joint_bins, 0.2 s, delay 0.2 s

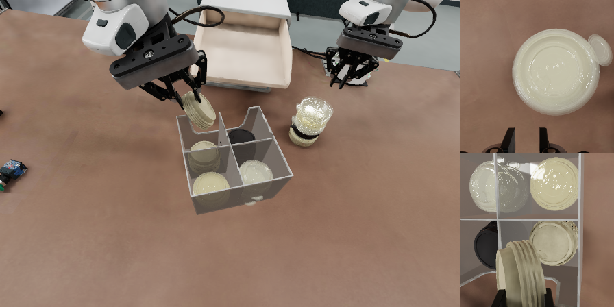R joints 31 27 0 -86 22 116 2, 564 -87 239, -12 32 -94, 32 -88 -34, 36. L joints -15 -15 -19 -146 -5 132 -14, 367 299 200, 0 0 -100, -24 -97 0, 24. Camera 932 5 567, -59 2 -81, -9 99 9

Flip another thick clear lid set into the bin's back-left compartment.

124 137 132 125 137 138 118 1 132 143 128 135 135 135 127 69
